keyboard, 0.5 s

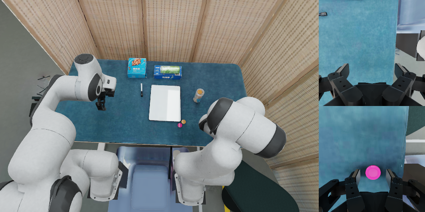R 399 1098 362, 1 100 0, -6 0 -100, 49. L -270 824 456, 0 100 -1, -4 -1 -100, 85. Camera 1124, 2 88 47, 100 -2 0

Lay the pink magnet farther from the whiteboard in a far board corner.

R> f5 x44
